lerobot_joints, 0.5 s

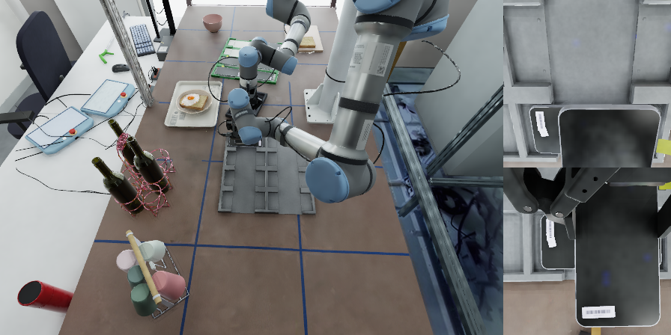R joints 24 -18 58 -88 105 -16, 423 167 100, 0 -1 -100, 100 -1 0, 12. L joints -43 -105 -94 -131 -128 -159, 443 279 87, -1 -36 -93, 100 -1 0, 76. Camera 369 1127 995, 3 -58 -82, -100 -4 -1
{"right_j1.pos": 23.8, "right_j2.pos": -17.7, "right_j3.pos": 57.9, "right_j4.pos": -88.2, "right_j5.pos": 105.3, "right_j6.pos": -16.1, "right_grip.pos": 13, "left_j1.pos": -43.0, "left_j2.pos": -105.0, "left_j3.pos": -94.5, "left_j4.pos": -130.8, "left_j5.pos": -128.2, "left_j6.pos": -158.9, "left_grip.pos": 87}

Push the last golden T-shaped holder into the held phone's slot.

{"right_j1.pos": 23.5, "right_j2.pos": -16.2, "right_j3.pos": 55.9, "right_j4.pos": -87.5, "right_j5.pos": 105.2, "right_j6.pos": -15.9, "right_grip.pos": 13, "left_j1.pos": -43.0, "left_j2.pos": -105.0, "left_j3.pos": -94.5, "left_j4.pos": -130.8, "left_j5.pos": -128.2, "left_j6.pos": -158.9, "left_grip.pos": 41}
